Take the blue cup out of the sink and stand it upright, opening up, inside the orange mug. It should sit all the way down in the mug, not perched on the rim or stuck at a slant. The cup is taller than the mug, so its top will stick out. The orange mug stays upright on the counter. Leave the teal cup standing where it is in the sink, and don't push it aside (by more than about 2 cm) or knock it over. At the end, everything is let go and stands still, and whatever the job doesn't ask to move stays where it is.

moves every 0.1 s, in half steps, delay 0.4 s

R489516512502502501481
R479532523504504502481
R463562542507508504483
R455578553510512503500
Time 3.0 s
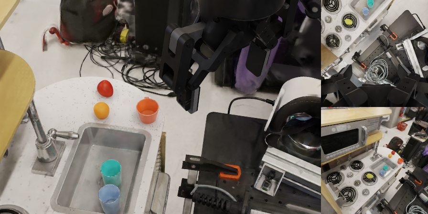C549 R515578324499600500582501557085

R449592561512514504500
R451594561512514504500
R453598557512514504500
R454598555512516504500
R454600555513516505500
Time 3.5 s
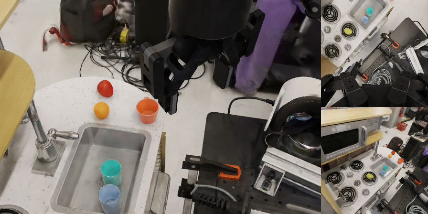C549 R507588333496600506585500552066

R456600552513516505500
R459602551513514505500
R459602549513514505500
R459604549513514505500
R459606546512516504500
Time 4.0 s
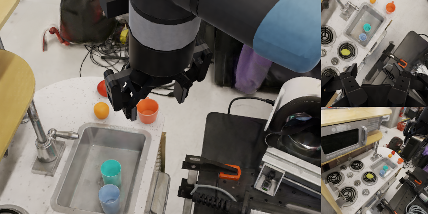C549 R496609346493598517591499541066

R461606545512514504500
R462606544510514503500
R469592536508510502500
R475578528506508501500
R488544514
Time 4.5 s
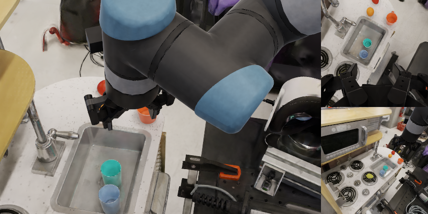C549 R485632359491595529595500530066

R496520504
R502502496
hold
hold
hold
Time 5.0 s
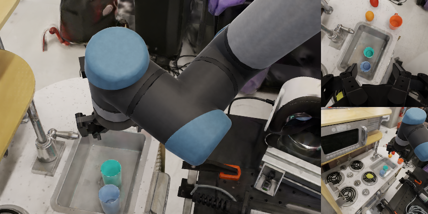C549 R479648366491593535597500524066

hold
R494528495498512499493
R486554493498526499493
R476584490496544498494
R474594489497552496500
R474600489496558496500
R476598490496558496500
R476598490495558497500
R479600489495558497500
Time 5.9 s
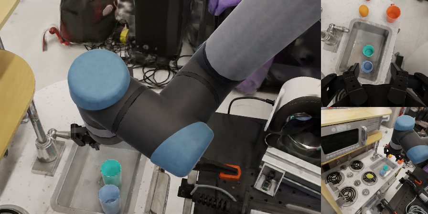C549 R476658364499594534600499505059

R482596491496552498500
R486590493497546496500
R492570494498526499500
R496554496498514499500
R499528497
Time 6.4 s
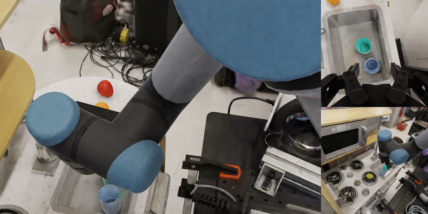C549 R471680362516595527592496460059

R500514500
hold
hold
R502510501
R504516502
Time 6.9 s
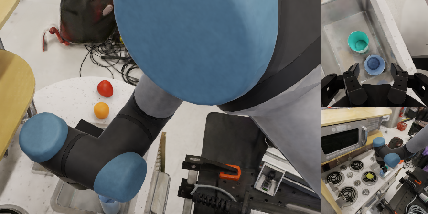C549 R469693362521595523583495445059

R504520504
R504520506
R504520506
R504520506
R504520504
R503522504
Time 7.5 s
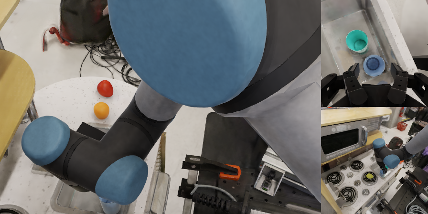C549 R470695362521595523583495445059

R501522503
R500522504
R500520504
R500520504
R499518502
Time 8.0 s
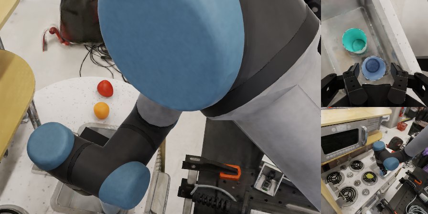C549 R470700362521595523583495445059

R499516502
R499508502500500500460
R498504504500500500460
R499500502500500500460
R501500503500500500460
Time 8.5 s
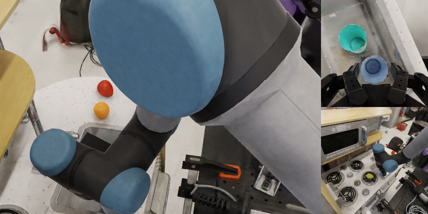C549 R470704362521595523583495445059

R501500503500500500460
R501500503500500500460
hold
hold
hold
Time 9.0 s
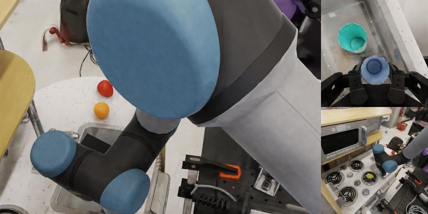C549 R470705362521595523583495445045

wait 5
R500476500
R500454500
R499410502
R497386501
R502370519
R507376535
R520404571503500504490
R529430593
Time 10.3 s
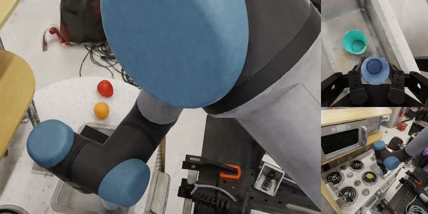C549 R471695362522595523583494445045

R538468616
R538486620
R539498623
R537500622
R534502609502500501490
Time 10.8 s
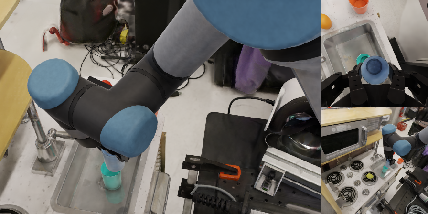C549 R475675376520595523583496445045

R530504596
R520502571
R515502555
R506500528
R503500513
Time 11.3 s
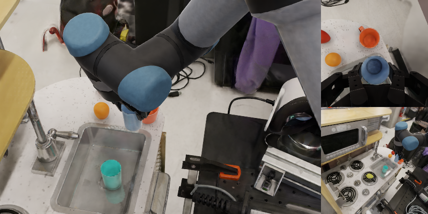C549 R484674402520595524583496445045

hold
hold
hold
hold
hold
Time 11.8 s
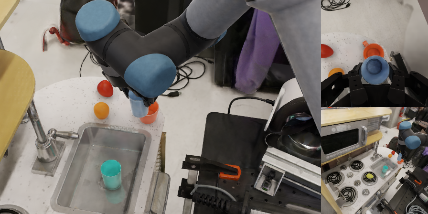C549 R487675411520595524584496445045

R504502506
R508502511
R511502514
R510502516
R512504517
R512504517
R512504517
R512506517
R511510514
R508512511
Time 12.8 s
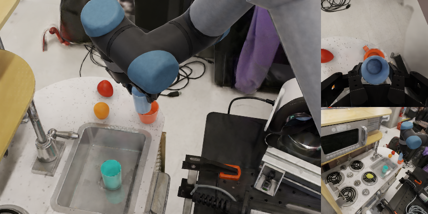C549 R489675414520595524584496445045

R505516507
R504518506
R503520504
R501520503
R499520502
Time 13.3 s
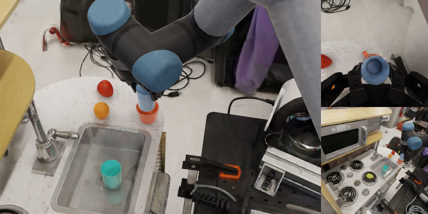C549 R491677417520595524584496445045

R499520502
R500518500
R500518500
R500518500
R499520502
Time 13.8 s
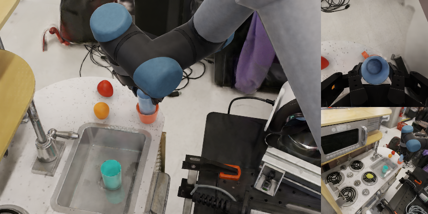C549 R491681418520595524584496445045

R500516500
R499512502
R500508500
R500508500
R500506500
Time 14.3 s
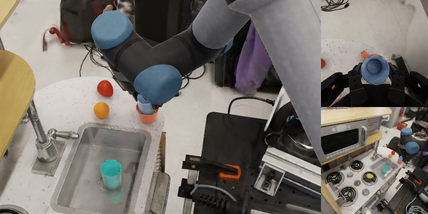C549 R491686418520595524584496445045

R500504500
hold
R501504498
R501504498
hold
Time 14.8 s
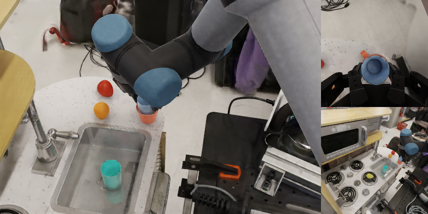C549 R491687418520595524584497445045

hold
hold
hold
hold
R503502499500500500521
R503502499500500500521
R501504498500500500521
R502504496500500500514
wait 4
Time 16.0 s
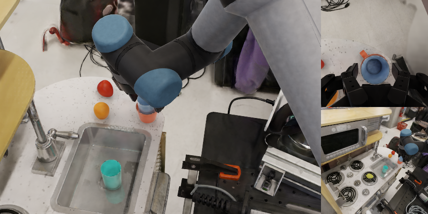C549 R491688418520595525584497445064

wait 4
R498478499
R499458497
R496424482
R490406466
R489408461
R489424465
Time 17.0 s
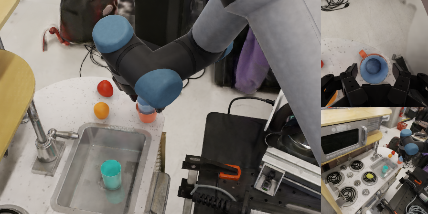C549 R491686417520595525584497445065

R494456481
R496478494
R499494502
R499494502
R499494502
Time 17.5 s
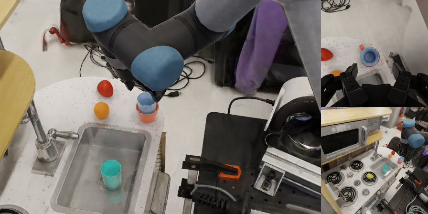C549 R490669411520595524584497445065

R499494502
R499496502
hold
hold
hold
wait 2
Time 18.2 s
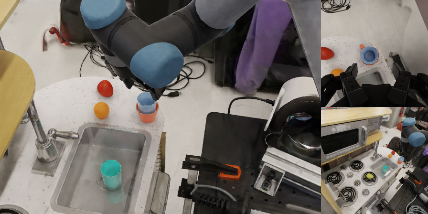C549 R490668410520595525584497445065

hold
hold
hold
hold
hold
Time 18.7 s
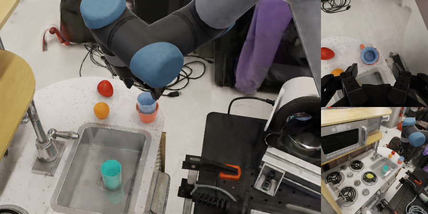C549 R490668410520595525584497445065

hold
hold
hold
hold
hold
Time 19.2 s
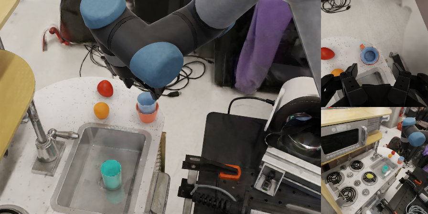C549 R489668410520595525584497445065

done
